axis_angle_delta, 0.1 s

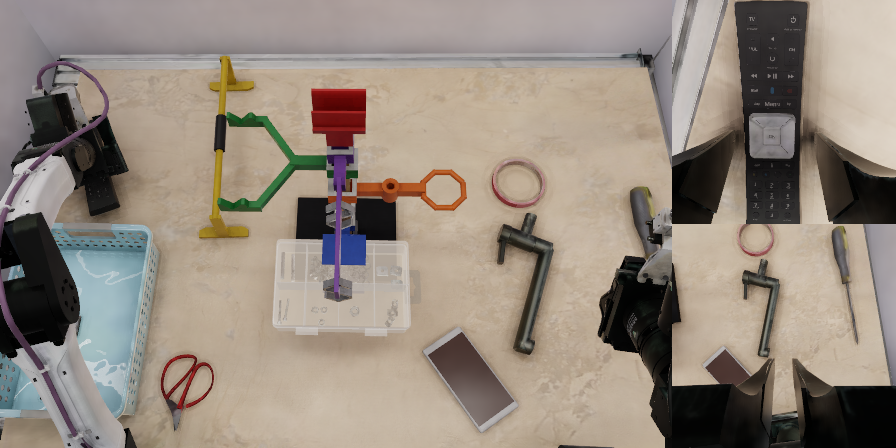R 206 -323 258, 74 -11 -66, -14 -99 0, 17. L 520 446 19, 56 22 -80, 36 -93 -1, 72. Camera -7 1 983, 40 2 -92, 0 -100 -2

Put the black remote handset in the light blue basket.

right position: 0.0 0.0 0.0; rotation: -0.13 0.99 0.00 0.1; gripper: 1.7
left position: 1.1 0.3 0.5; rotation: 0.30 -0.95 -0.04 2.0; gripper: 7.3
